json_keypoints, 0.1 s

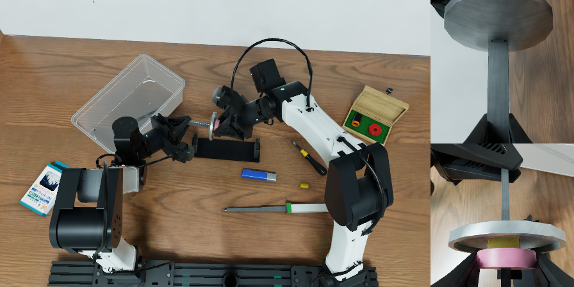R 368 48 160, -6 76 -65, 95 -16 -26, 38. L 384 136 155, 65 -73 -19, -28 0 -96, 14. Camera -23 57 933, 41 0 -91, 4 -100 2
{"right": {"points": [375.1, -43.2, 237.7, 340.6, 52.4, 167.6, 396.1, 43.3, 152.2]}, "left": {"points": [305.0, 224.2, 177.5, 378.8, 136.5, 138.3, 388.2, 136.3, 171.0]}}

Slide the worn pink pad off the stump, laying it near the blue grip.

{"right": {"points": [375.1, -54.6, 242.1, 348.7, 40.2, 169.8, 391.3, 32.8, 158.4]}, "left": {"points": [306.3, 223.6, 179.2, 382.0, 135.4, 147.7, 387.4, 135.4, 167.0]}}
